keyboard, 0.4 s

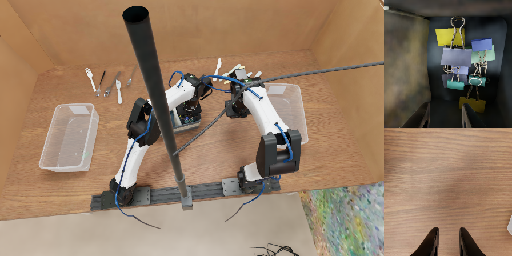R 164 801 474, -1 99 16, 100 0 10, 19. L -46 884 520, -20 98 6, 95 17 27, 29. Camera 965, -2 89 46, 100 2 0

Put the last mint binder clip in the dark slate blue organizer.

L> a18 r50 s5 i1 q1 l2 x1
